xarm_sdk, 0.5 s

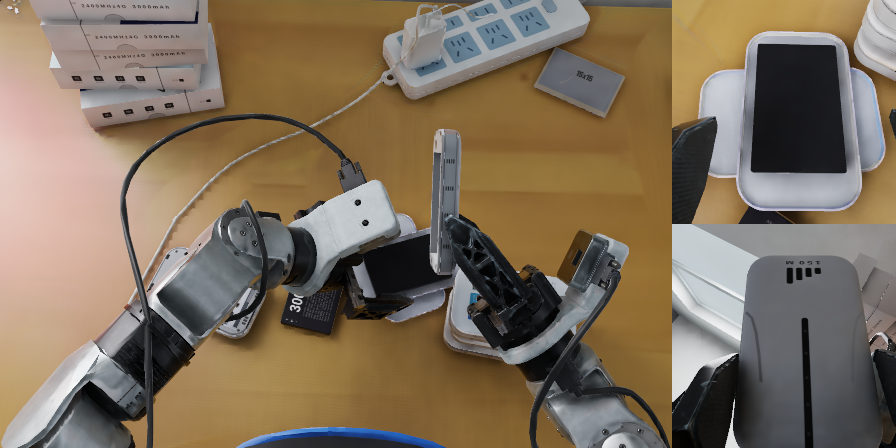R 305 -67 188, 68 61 41, 52 -1 -85, 63. L 336 -24 32, 24 -72 -65, -94 -34 3, 78. Camera 42 8 739, 42 2 -91, 4 -100 0
right.set_servo_cartesian([304.9, -66.8, 187.6, -64.6, -18.8, -56.6])
right.set_gripper_position(647)
left.set_servo_cartesian([335.6, -24.5, 32.4, 177.4, -49.5, -68.2])
left.set_gripper_position(809)

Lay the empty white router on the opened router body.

right.set_servo_cartesian([304.9, -66.6, 187.7, -64.6, -18.8, -56.6])
right.set_gripper_position(504)
left.set_servo_cartesian([336.3, -17.3, 64.8, 158.4, -58.9, -47.8])
left.set_gripper_position(811)
